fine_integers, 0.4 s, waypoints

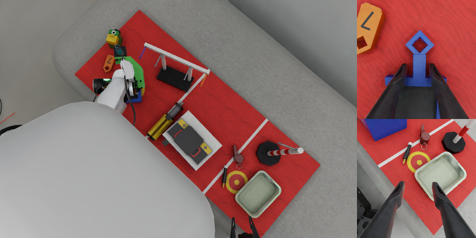R 172 -223 111, 58 52 -63, 76 -63 17, 36. L 248 264 21, 33 38 -87, 75 -66 0, 30. Camera 168 -14 795, 11 11 -99, 69 -72 0
17176,-22338,11089,-23503,-12225,-12293,3617,24780,26387,2064,-25901,-11671,-6940,3033

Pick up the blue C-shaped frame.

17175,-22337,11087,-23513,-12207,-12300,3732,25018,26499,1632,-25902,-11696,-6968,0
